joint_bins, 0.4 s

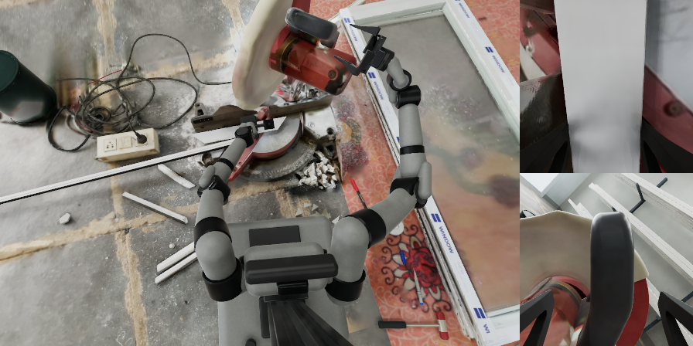R joints -44 49 -11 -79 44 -32 -58, 585 -233 698, 45 88 17, 54 -42 73, 83. L joints -43 3 -48 -47 -26 24 -39, 624 48 161, 41 -15 -90, -91 -7 -40, 53. Camera 5 53 1333, 32 -2 -95, -9 -100 -1

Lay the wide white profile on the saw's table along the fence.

127 126 128 129 127 129 129 235 129 128 129 129 126 126 130 194
